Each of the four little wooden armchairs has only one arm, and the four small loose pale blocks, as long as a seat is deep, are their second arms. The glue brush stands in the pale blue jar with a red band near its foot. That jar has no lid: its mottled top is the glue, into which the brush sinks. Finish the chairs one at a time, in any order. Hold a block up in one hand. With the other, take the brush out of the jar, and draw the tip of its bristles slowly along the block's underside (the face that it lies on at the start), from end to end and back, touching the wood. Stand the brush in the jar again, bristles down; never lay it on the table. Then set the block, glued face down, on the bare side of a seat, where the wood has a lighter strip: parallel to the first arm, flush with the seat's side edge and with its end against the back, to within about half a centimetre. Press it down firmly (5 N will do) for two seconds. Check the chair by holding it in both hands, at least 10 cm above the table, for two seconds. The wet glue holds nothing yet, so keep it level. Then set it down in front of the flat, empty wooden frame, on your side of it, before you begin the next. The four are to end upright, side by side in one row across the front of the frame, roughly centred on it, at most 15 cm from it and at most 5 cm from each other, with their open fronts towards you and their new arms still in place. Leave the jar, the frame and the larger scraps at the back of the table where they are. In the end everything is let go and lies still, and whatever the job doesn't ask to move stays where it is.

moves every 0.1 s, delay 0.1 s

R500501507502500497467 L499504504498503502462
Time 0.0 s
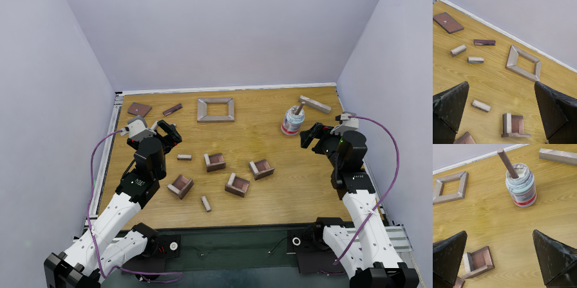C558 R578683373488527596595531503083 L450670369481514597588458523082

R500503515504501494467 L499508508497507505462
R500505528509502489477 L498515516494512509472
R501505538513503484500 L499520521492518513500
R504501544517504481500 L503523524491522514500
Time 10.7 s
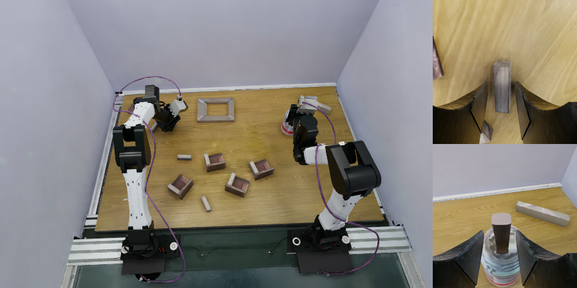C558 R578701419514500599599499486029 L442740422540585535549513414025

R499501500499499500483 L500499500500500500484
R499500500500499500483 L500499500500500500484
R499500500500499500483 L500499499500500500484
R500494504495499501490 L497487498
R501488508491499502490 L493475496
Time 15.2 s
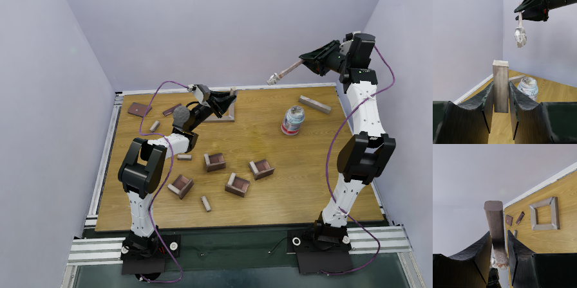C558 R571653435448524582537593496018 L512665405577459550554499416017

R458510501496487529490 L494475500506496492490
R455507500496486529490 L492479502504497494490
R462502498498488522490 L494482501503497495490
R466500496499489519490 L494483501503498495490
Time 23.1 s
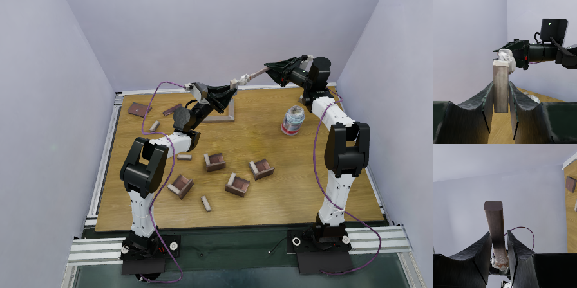C558 R540660434424497564489599491018 L511658405571450549557499418017

R497500502503502498490
R498500502504502497490
R498501502505502496490
R498501501505501496490
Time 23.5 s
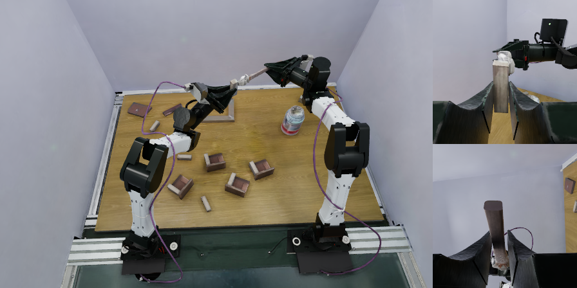C558 R540661434424497565490599492018 L511658405571450549557499418017

R498501501505501496490
R498501501505501496490
R498501501505501495490
R498501501506501495490
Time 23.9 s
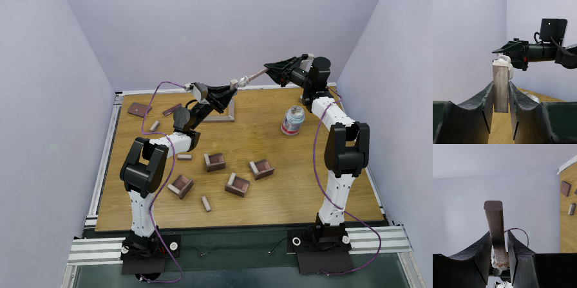C558 R540661434424497565493600496018 L511658405571450549556500417017

R498501501506501495490
R498501501505501496490
R498500500505501496490
R498500500505501496490
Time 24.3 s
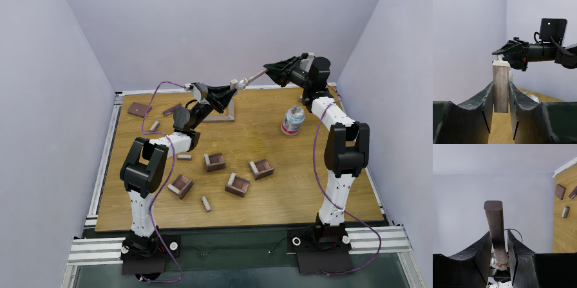C558 R540662434424498565497600500018 L511658405571450549556500417017

R498501500505500496490
R498501500506500495490
R498501500506500495490
R498501500506500495490
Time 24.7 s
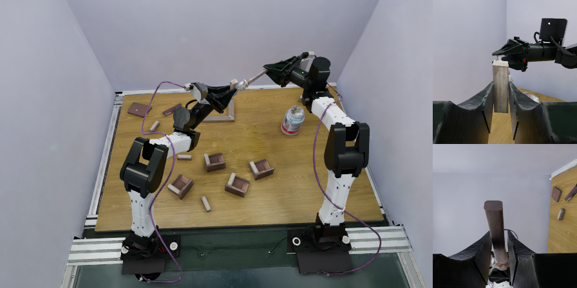C558 R540662434424498565500600504018 L511658405571450549556500417017

R497501499506500495490
R497501499505500496490
R497501499505500496490
R496501499505499496490
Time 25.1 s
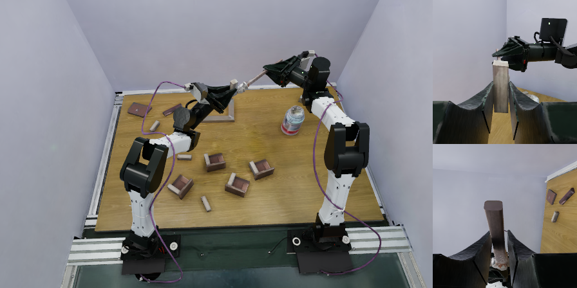C558 R540663434424498565504600508018 L511658405571450549556500417017

R496501498506499496490
R496500499504499497490
R497500499503499498490
R497499499
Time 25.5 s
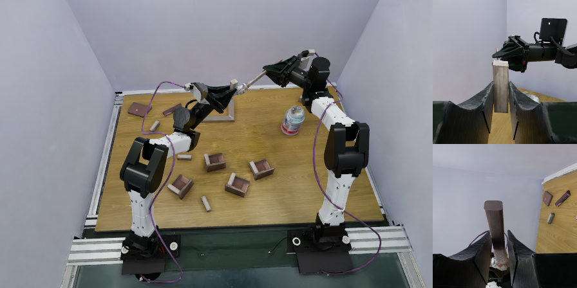C558 R539663434424498565507599512018 L511658405571450549556500417017

R497499499
R497499499
R497499499
R497499499
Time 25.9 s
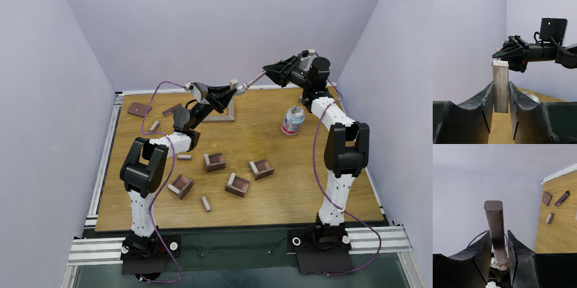C558 R539663434424498565508599512018 L511658405571450549556500417017

R497499499
R497499499
R497499499
R498499499
R498499499
R498499499
R498499499
R498499499
R498499499
R498499499
R498499499
R498499499
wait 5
R499499500499500501490
R500499500498500502490
R500498500497500503490
R500498500495500504490
R501497501494500505490
R501497501493501506490
R501496501493501507490
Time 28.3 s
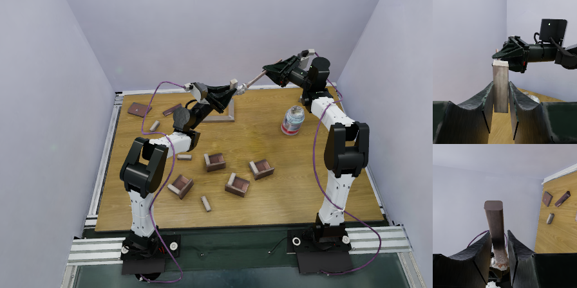C558 R539663434424497565507599512018 L511657405571449549557500418017

R502495501493501507490 L500502500
R503495501492501507490 L501504501
R503495501492501508490 L501506501
R503495502492501508490 L502507502
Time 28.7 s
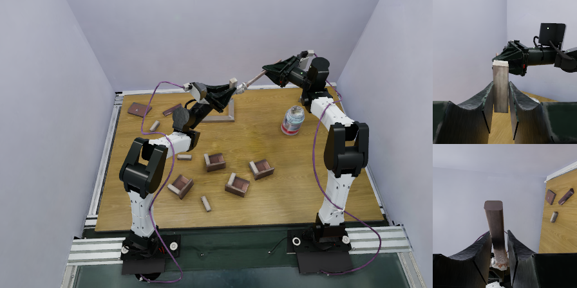C558 R539663434424497565504599509018 L511656404570448548557501418017

R504495502491501508490 L502508502
R504495502492501508490 L502509502497500502490
R504493501492501508490 L502509502497500502490
R504493501492502508490 L502509502497501502490
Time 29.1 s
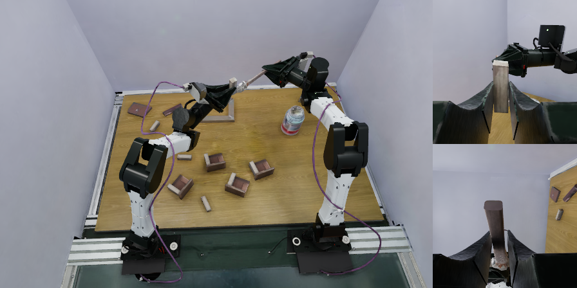C558 R539663434424498565500600504018 L511655404570447548557501418017

R505493502492502508490 L503510502497501502490
R505493502492502508490 L503510502497501502490
R505493501492502508490 L503511502497501502490
R505492501492501508490 L503511502497501502490
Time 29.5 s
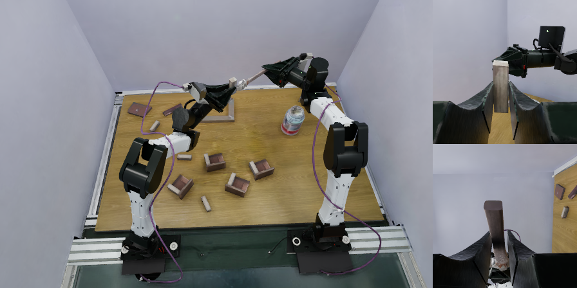C558 R538662434424498565497600500018 L510655404570447548557501418017

R504493501492501508490 L503511502497501502490
R504492501492501508490 L503511502497501503490
R504492501492501508490 L504511502496501503490
R504492501493501508490 L504512502496501503490
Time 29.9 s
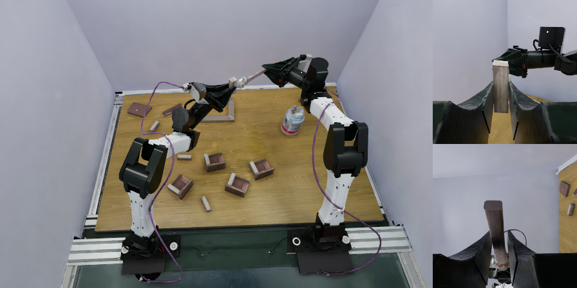C558 R538662434424498565493600496018 L510655404569447548558501418017

R504492501493501508490 L504511502496501503490
R503492501493501508490 L504511502497501503490
R503492500493501508490 L504511502497501502490
R503493500494501506490 L504510501497501502490
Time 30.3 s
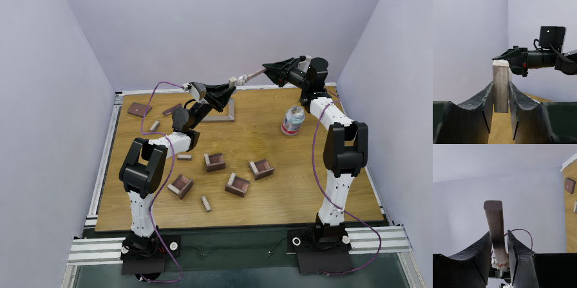C558 R538661434424498565489599490018 L510655404569447549558501418017

R503493500495501505490 L504511501497501502490
R504494500496501504490 L504511501497501503490
R504494500497501504490 L504511501497501503490
R504494500497501504490 L504511501497502503490
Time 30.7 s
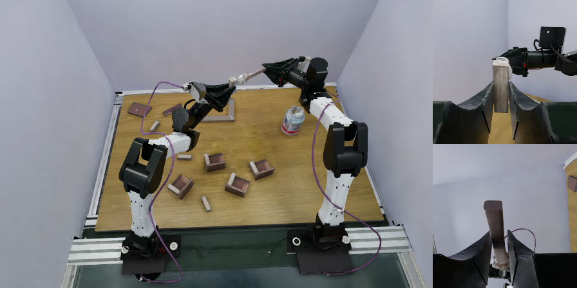C558 R538661434424498565487598488018 L510655404569447549558501418017

R504494500497501504490 L504511501497502503490
R504494500497501503490 L504511501497502503490
R504494500497501503490 L504511501497501503490
R504494501497501503490 L504511502497501503490
R504494501497501503490 L504511502497501502490
R504494500497501503490 L504511502497501502490
R504494501497501503490 L504511502497501502490
R504494501497501503490 L504511502497501502490
R504494501497501503490 L504511501497501503490
R504494501497501503490 L504511501497501503490
R504494500497501503490 L504511501497501503490
R504494500498501503490 L504511501497501502490
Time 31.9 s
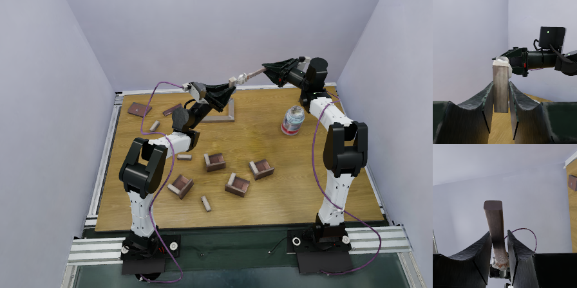C558 R538661434424498565486598487018 L510655405569447549558501418017

R504494500 L504511501497501502490
R504494500 L503510501497501502490
R504495500 L503510501497501502490
R504494500 L504510501497501502490
